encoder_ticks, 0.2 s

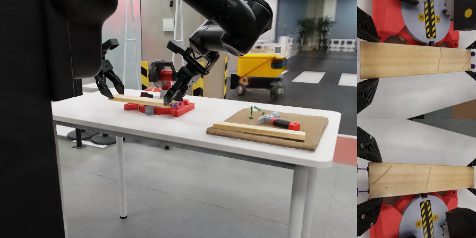R joints -38 -46 56 -110 -11 41 54, 395 -66 61, -1 58 -82, 100 0 -1, 61. L joints -56 65 -79 -105 27 20 -49, 393 180 60, -1 -57 -82, -100 0 2, 61. Camera -664 -673 349, 85 46 -27, 47 -88 0
1618,1525,2685,797,1926,2512,2664,61,1406,2792,1148,856,2359,2275,1491,61

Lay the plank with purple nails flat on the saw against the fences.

1579,1557,2690,884,1939,2465,2697,20,1388,2744,1156,922,2352,2268,1471,20
